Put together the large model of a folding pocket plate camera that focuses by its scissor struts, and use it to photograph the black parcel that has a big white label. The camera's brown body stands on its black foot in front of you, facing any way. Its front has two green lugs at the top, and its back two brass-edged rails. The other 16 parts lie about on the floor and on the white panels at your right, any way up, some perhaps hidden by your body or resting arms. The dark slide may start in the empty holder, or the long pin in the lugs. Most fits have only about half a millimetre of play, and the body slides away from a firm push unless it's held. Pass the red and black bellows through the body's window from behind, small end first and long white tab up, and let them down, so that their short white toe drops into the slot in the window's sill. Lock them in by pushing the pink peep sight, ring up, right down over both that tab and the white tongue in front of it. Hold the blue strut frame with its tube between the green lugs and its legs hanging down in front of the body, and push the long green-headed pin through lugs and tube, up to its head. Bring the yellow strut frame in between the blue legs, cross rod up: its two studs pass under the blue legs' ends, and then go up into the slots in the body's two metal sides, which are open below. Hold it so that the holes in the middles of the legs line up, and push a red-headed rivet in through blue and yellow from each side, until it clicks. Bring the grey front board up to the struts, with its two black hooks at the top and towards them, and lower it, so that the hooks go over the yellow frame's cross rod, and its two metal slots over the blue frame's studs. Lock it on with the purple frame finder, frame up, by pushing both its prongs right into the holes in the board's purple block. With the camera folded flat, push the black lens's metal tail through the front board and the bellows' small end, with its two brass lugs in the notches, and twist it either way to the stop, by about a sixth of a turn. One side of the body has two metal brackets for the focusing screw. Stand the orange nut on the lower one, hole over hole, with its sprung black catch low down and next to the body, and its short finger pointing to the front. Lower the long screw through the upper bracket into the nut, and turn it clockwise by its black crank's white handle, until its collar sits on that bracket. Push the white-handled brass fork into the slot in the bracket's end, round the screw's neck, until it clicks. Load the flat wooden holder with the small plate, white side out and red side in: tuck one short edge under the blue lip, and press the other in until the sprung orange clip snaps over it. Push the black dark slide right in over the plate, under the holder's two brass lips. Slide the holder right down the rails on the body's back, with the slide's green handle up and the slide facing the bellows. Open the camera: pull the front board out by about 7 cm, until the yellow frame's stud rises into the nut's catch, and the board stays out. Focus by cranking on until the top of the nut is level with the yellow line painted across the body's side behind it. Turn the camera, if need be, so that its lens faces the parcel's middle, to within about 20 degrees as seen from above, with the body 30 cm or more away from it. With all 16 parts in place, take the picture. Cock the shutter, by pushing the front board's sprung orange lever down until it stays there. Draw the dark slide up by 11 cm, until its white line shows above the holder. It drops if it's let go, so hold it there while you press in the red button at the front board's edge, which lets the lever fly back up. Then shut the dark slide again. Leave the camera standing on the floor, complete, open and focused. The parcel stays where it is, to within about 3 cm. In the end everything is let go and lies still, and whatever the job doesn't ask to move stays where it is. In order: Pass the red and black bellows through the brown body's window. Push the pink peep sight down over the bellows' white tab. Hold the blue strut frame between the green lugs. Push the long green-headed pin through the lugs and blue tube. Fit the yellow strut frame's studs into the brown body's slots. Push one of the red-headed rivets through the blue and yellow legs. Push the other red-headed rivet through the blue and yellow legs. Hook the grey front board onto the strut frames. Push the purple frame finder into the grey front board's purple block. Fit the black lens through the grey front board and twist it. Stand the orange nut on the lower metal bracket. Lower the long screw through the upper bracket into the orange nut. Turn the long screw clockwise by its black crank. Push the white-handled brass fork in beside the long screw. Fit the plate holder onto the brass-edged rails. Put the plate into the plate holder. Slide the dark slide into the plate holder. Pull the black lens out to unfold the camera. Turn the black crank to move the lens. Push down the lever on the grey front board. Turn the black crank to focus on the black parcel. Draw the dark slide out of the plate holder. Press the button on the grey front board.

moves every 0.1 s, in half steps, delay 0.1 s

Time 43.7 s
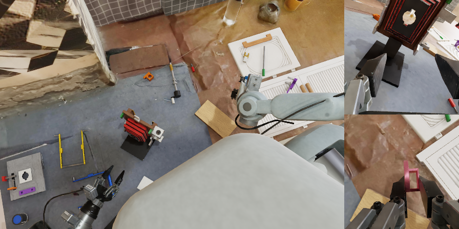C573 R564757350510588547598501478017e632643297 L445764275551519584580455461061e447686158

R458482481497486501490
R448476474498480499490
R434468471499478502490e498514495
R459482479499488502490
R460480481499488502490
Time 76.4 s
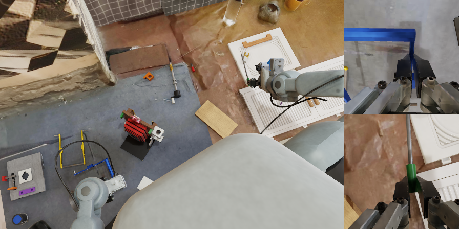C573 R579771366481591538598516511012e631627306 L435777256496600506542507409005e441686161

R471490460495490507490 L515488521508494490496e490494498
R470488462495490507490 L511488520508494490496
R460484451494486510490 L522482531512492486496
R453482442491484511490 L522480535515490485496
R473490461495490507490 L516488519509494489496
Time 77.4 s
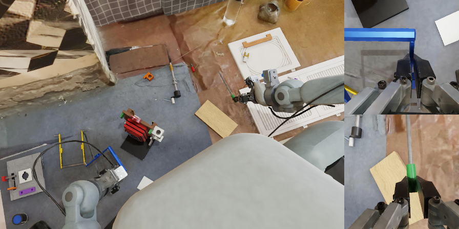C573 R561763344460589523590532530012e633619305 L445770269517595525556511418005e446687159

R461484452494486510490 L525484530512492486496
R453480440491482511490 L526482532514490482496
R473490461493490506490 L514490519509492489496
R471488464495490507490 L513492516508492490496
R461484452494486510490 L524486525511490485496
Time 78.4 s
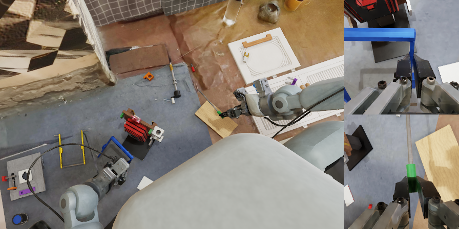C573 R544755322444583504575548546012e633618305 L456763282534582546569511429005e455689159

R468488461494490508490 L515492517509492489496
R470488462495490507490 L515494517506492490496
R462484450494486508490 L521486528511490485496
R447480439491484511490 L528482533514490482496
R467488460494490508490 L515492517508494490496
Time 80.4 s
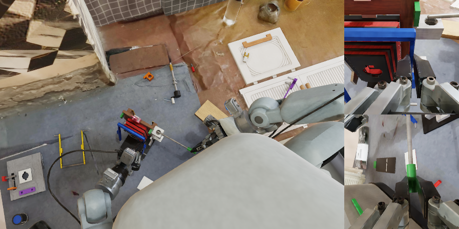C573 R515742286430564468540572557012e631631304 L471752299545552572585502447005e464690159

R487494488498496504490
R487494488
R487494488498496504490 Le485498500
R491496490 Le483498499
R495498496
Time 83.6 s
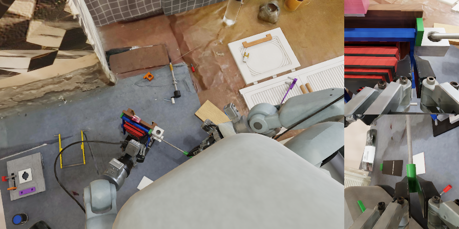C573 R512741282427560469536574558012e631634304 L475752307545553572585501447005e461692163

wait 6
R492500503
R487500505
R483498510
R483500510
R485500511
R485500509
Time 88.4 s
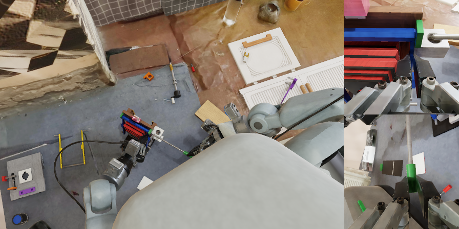C573 R512741282426560469536574558012e631633304 L475752307545553572585501447005e461692164

R497502501 L498500499498502499496
R497502503499502502490
R497502503
hold
hold
hold
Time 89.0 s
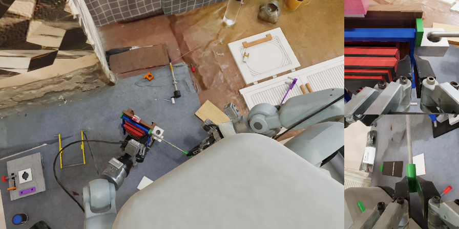C573 R511741283426559469535574557012e631634304 L475752306546553571584500446005e460692164

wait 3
R495500502
R489498506
R485498509
R486498514
R486500514
R486500514
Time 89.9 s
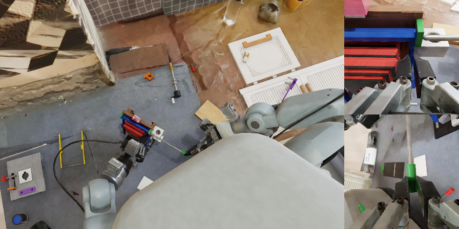C573 R509741283426559468535575556012e631636304 L475752306546553571584500446005e460692164

R483498515
R481496520
R484494519
R486494518
R488494519 L505502498
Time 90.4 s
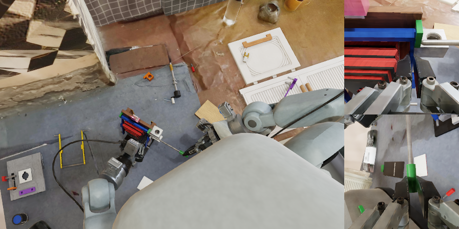C573 R508742283427560467536575556012e630637304 L474752307545553572584501446005e460693164

R488494519 L503502499
R488494519 L503502499
R488494519 L503502497
R488494519 L503502497
R488494519 L503502497
R488492519 L505502498
R488492519 L505502498
R488492519 L503502499
R488492519 L503502497
R488494519 L503502497
R490494520 L503502499
R497492514 L503502497
R505492509 L503502497
R508494506 L503502497
R512496498 L503502497
R511498494 L503502499
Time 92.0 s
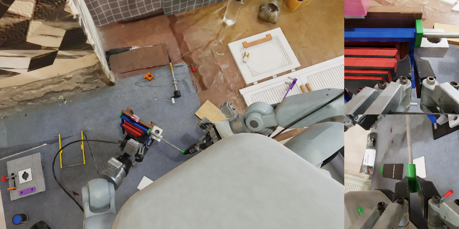C573 R509741284426559469536574557012e631636304 L474752307545553572584501446005e460693164

R512498492 L503500499
R512498492
R515498491
R509500495
R503500497
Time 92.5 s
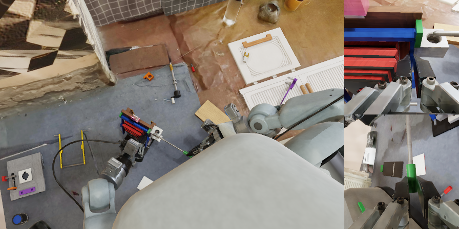C573 R512741282426559469536574557012e631634304 L474752307545553572584501446005e460693164

hold
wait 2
R496498500 L500500500498502499496
R488498502499500497490 L497500501
R488498502 L494498504
R490494503 L494498504
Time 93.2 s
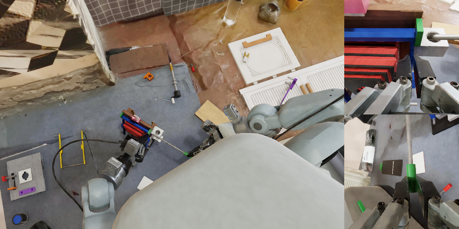C573 R511741282427560469536574556012e631634304 L474752306547554570584499445005e459693164

R497498503 L494498504
R497498503 L494498504
R497498503 L494498504
R497498503 L494500504
R497498503 L495500502
R497498503 L497500503
R498498504 L497498503
L497498503
L497498503
L497500503
L497500503
L497498501
L496498500
L496500500
hold
R501500498 L497498501502502501496
R502500496
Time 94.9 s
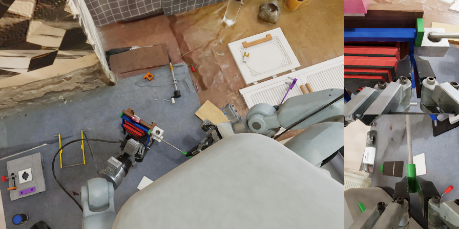C573 R511741282426560469536574557012e631634304 L474752306547553570583500445005e459693165

R502500496
hold
R503502497
R503502497
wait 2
R497500501
R492498503
R486498507
R484498508
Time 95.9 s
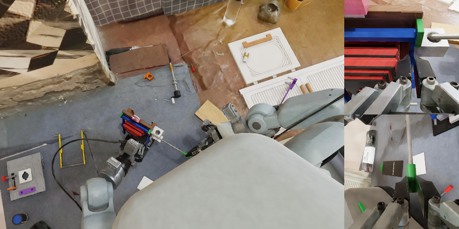C573 R510741282427560469537574556012e631635304 L474752306547553570583500444005e458693165

R483498510
R485500511
R484500513
R482498517
R485498515
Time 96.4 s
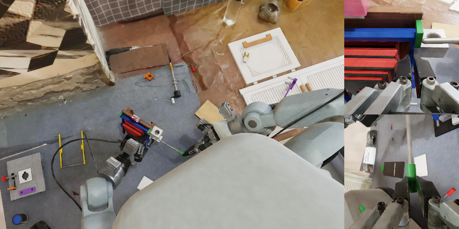C573 R507741283427560467537574556012e630637304 L473752307547553571583500445005e458693165

R488498514 L503502497
R490498513 L505502498
R490496513 L505502498
R492496514 L505502498
R492496514 L505502498
R490496513 L505502498
R490496513 L505502498
R492496514 L503500497
R492496514 L503500497
R490496513 L503500499
R490496513 L503500499
R492496514 L503500497
R492496514 L503500497
R490496513 L503500499
R490496513 L503502497
R499496508 L503500497
R507496505
R511498500 L503500499
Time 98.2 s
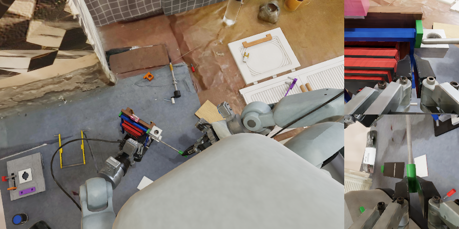C573 R508741284427560469537574556012e630637304 L473752307547553571583501445005e458693165

R512500492 L503502497
R513500490 L503500497
R513500490
R513500490
R513500488 L503502497
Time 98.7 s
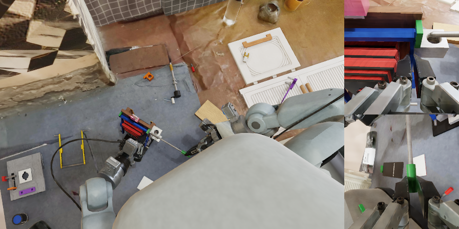C573 R510741282426560469536574557012e631634304 L473752307547553571583501445005e458693165

R507500492 L503502497
R504500495 L503500499
hold
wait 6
R494500500499502502490 L498500499
R487502501501504503490 L496502500500502500496
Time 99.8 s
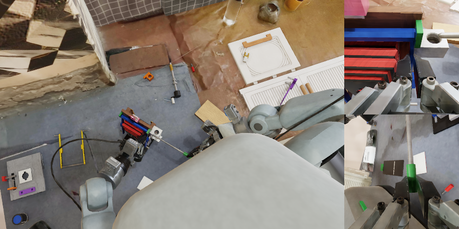C573 R511740282426560469536574557012e631633304 L473752307547553571583500444005e458693165

R489502500 L496500500
R496502498 L493500501
L495500502
L495500502
L495500502
L495500502
L495500502
L495500502
L495500502
L495498502
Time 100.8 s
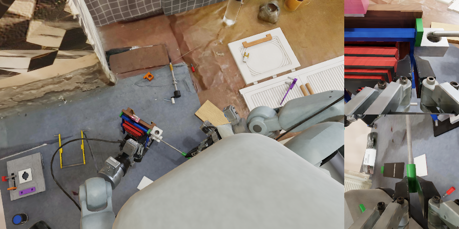C573 R510741281425559470537574556012e631635303 L474753306548553570583500444005e458693165

L497498503
L497498503
L497498503
L497498503
L497498503
hold
hold
hold
R501502498
hold
hold
hold
hold
hold
hold
R502502501 L500498500
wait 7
R497502503
R491504505
R488504508
R487500512
R486498514
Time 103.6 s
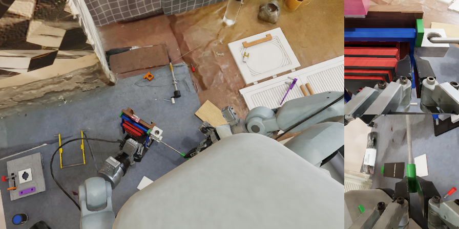C573 R509742281425559470536574556012e631637303 L473752307548553570582500443005e458693165

R485498515
R486500514
R485500515
R485496515
R489496515
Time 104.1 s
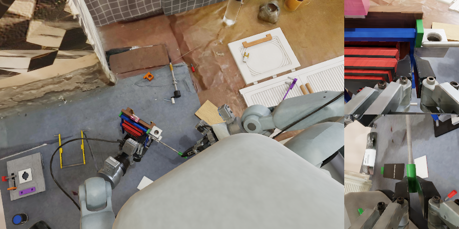C573 R506742282426560469537575556012e630638304 L473752307547553570583500444005e458693165

R492496514
R493494512
R493494512
R493496512
R492496514
R493494512
R493494512
R493496512
R492496514
R493494512
R493494512
R493496512
R501496509
R507494503
R507496503
R508496497
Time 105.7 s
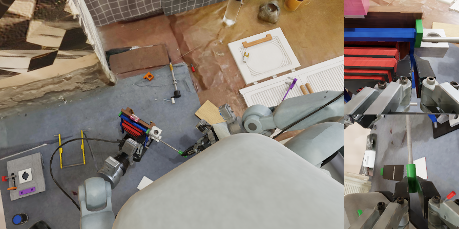C573 R507742283425559470537574556012e630638304 L473752307547553570583500444005e458693165

R509498493
R512498492
R513498490
R515498491
R515498491
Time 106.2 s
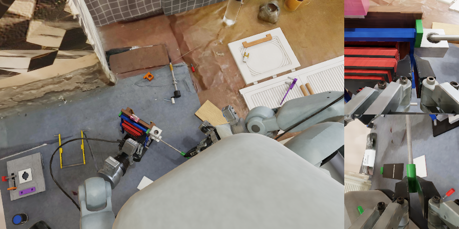C573 R510742281425559471537574556012e631636303 L473752307547553570583500444005e458693165

R509498495
R503498497
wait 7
R497500501
R493498501498502499490
R492498503
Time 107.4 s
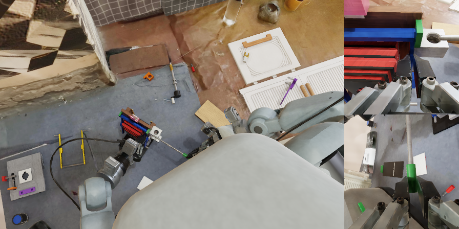C573 R511742280425560470537574556012e631635303 L473752307548553570583500444005e458693165

R490496504
R488498508
R485498509
R487498510
R489500511
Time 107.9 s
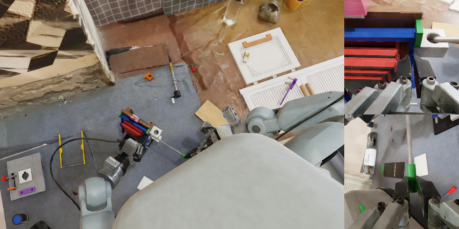C573 R509741281425559470537575555012e631636303 L473752307548553570583500444005e458693165

R493500508
R495500507
R498502506
R498502506
R498500506
R498500506
R498500506
R498500506
R498500506
R498502504
hold
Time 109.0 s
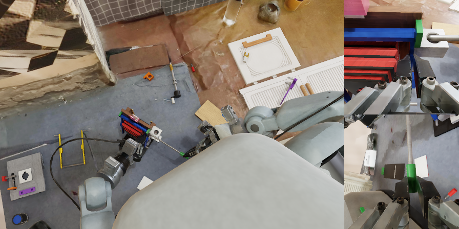C573 R508741282425559470537575555012e631636303 L473752307548553570583500444005e458693165

hold
hold
hold
R498498504
R497496507
R498496506
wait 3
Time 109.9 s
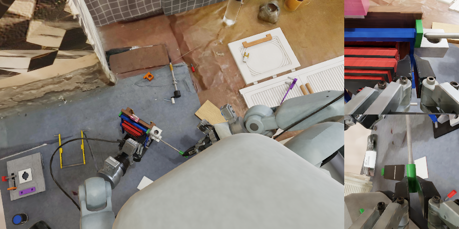C573 R508741283425559470537575555012e631636304 L473752307548553570583500444005e458693165

R499500502
R497500503
R494500504
R492500503
R492500503
R494500504
R497500503
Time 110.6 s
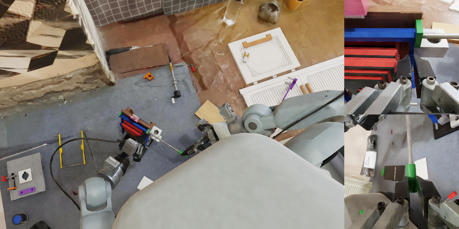C573 R506741283425559470537575555012e630637304 L473752307548553570583500444005e458693165

hold
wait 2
R497500503
R491500505
R491500507
R491500505
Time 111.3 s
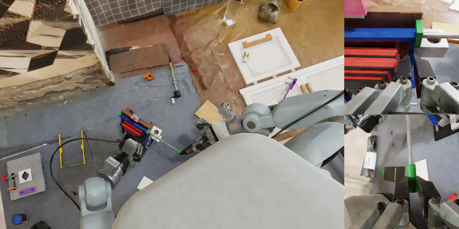C573 R505741284425559470537575555012e630638304 L473752307548553570583500444005e458693165

R493500506
R493500506
R491500505
R491502507
R494500504
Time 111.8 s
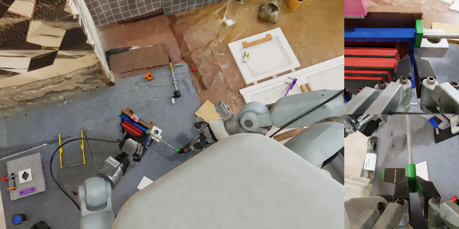C573 R503741285425559470537575555012e629640304 L473752307548553570583500444005e458693165

hold
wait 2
R493500506
R487500510
R482500512
R482500512
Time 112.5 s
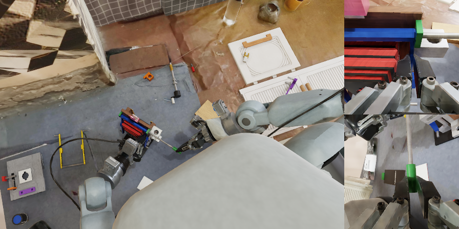C573 R501741287425559470537575555012e629641304 L473752307548553570583500444005e458693165

R490500509499500502514
R496500505499500502510
R499502502500500500508
hold
hold
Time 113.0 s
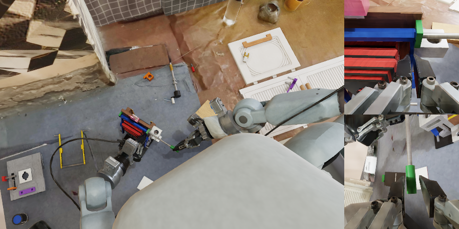C573 R499741288425559470537575555021e628642304 L473752307548553570583500444005e458693165

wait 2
R511502489503500499500
R523504481505500498500
R530504473504500495500
R529504471504500495500
R516502481503500499486
R507500488500500500486
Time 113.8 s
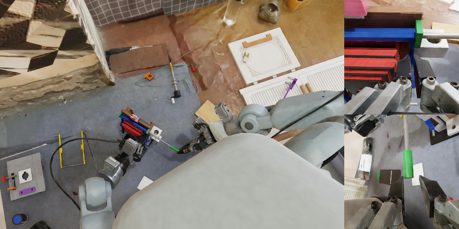C573 R504742284426562474539571558017e630639304 L473752307548553570583500444005e458693165

R504500495500500500491
R504500495
R504502495
R504500495
R504500495
R496500500
R486502507
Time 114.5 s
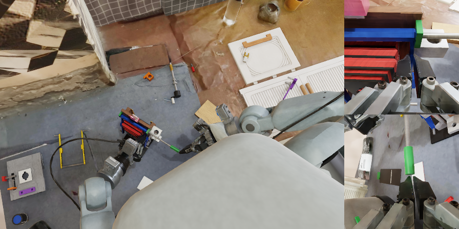C573 R504742284426562474539571558005e629640304 L473752307548553570583500444005e458693165

R472500516
R463500526
R451494536
R457500530
R476500521
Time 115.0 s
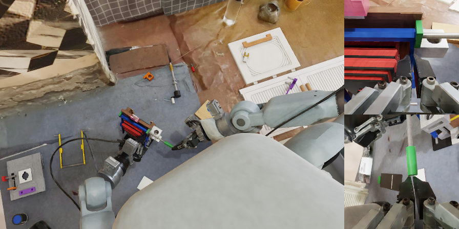C573 R495742289426562473539572558004e627646305 L473752307548553570583500444005e458693165

R479500520
R478502517
R473500519
R487500512
R490500509
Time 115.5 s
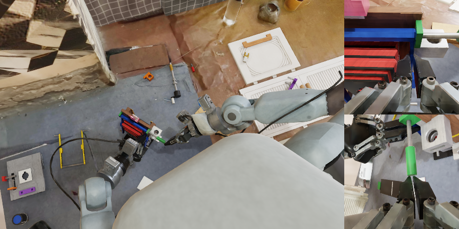C573 R490742293426562474539572558004e624650306 L473752307548553570583500444005e458693165

R490502509
R487500512
R487502510
R487502510
R487500510
